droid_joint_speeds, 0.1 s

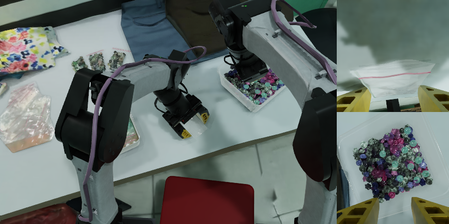R joints 23 114 102 -69 21 93, 405 -120 149, 27 -28 -92, -93 -34 -17, 34. L joints -21 119 75 -52 29 -59, 291 26 18, -26 -43 -87, 65 -74 17, 49. Camera -4 -2 745, 42 13 -90, 5 -99 -12

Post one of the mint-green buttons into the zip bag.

[0.00, 0.00, 0.00, 0.00, 0.00, 0.00, 0.65, 0.08, -0.25, -0.30, 0.38, 0.20, 0.50, 0.53]
